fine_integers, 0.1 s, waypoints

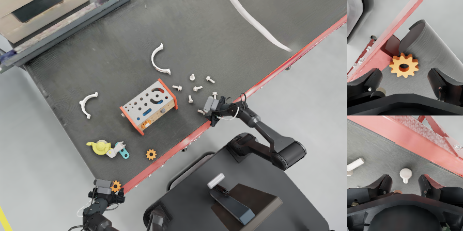R 231 -266 57, 36 17 -92, -45 89 0, 44. L 246 362 42, 22 -24 -95, 75 66 0, 71. Camera 165 47 1021, 18 -15 -97, -64 -77 1
23077,-26560,5737,-6315,26673,1260,4367,24563,36238,4203,11627,25854,-1864,7111

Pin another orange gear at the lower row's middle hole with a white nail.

23914,-26199,3806,-6287,26651,1248,4464,24882,35670,2264,11633,25860,-1926,7156
